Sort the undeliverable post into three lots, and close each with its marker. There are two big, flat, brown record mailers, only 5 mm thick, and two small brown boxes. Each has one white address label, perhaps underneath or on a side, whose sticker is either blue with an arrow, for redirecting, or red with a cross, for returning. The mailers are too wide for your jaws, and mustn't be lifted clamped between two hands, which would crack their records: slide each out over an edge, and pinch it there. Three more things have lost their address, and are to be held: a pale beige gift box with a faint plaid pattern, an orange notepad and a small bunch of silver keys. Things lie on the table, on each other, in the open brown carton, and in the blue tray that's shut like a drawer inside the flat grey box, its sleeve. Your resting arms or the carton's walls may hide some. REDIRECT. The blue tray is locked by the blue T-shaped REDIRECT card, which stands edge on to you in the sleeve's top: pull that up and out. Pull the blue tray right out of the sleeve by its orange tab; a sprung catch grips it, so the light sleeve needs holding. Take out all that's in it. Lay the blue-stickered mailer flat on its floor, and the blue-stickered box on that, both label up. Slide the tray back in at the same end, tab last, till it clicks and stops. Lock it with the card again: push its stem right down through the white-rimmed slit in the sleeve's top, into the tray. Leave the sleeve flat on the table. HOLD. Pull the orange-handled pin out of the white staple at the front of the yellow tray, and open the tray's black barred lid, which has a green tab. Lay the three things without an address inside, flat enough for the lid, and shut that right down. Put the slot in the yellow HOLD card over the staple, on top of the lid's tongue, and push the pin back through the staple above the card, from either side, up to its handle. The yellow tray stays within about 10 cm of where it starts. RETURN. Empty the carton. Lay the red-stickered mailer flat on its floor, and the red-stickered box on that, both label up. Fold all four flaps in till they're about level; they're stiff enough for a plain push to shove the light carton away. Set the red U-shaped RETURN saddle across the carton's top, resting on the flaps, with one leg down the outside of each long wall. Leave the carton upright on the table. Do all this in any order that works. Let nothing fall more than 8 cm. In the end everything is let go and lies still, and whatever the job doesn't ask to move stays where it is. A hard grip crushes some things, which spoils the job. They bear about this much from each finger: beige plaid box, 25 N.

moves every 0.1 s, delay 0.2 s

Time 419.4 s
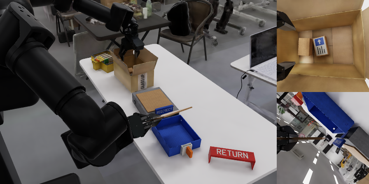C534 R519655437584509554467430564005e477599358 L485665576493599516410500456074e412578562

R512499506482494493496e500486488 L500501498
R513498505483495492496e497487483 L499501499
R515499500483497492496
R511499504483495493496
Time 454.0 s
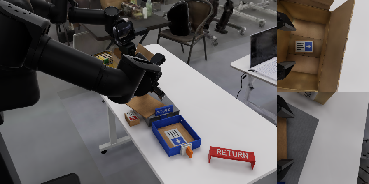C534 R518671501540585535566499425092e489597402 L487665563514598511562500422072e403594560

R465475473
R479485484e496505479
R492495496e496506493
hold
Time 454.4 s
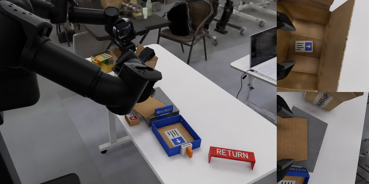C534 R506662491540585535567500425092e490596391 L487665563514598511562500422072e403594560

hold
hold
L502515501
L504530502
L502527501
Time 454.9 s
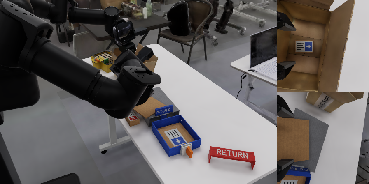C534 R506662491540585535566500425092e490597389 L488667563514598511563499422072e404594559

L501526501
L503526502
L501521501
L500518501
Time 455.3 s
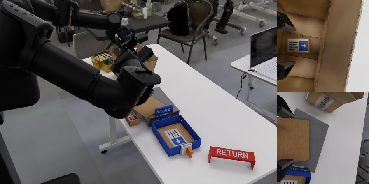C534 R506662491539585536567500425092e490597389 L490678564514598511563500422072e407597557

L500517502
L500516501
L500513501
L500509501
